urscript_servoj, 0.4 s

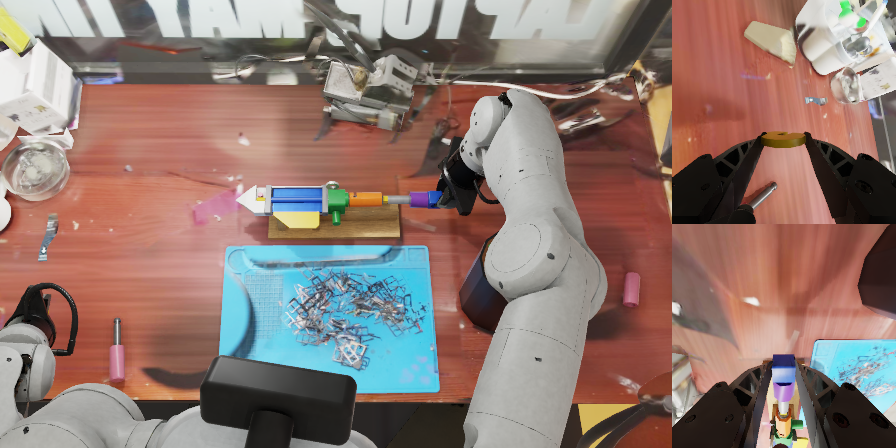R joints -2 -77 -52 -31 -121 10 -66, 553 -160 82, -5 27 -96, -98 -18 0, 26. L joints -30 66 50 -131 -119 -3 51, 207 489 91, 48 36 -80, 85 2 52, 52. Camera 0 -62 1121, 41 7 -91, 17 -98 0
servoj([-0.0279, -1.3370, -0.9009, -0.5476, -2.1082, 0.1813, -1.1458]) # right
rq_move(175) # right
servoj([-0.5197, 1.1569, 0.8722, -2.2838, -2.0744, -0.0534, 0.8983]) # left
rq_move(95) # left

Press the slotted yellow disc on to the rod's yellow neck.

rq_move(255) # right
servoj([-0.5097, 0.8721, 0.8449, -2.2334, -2.0072, 0.0401, 0.8044]) # left
rq_move(221) # left
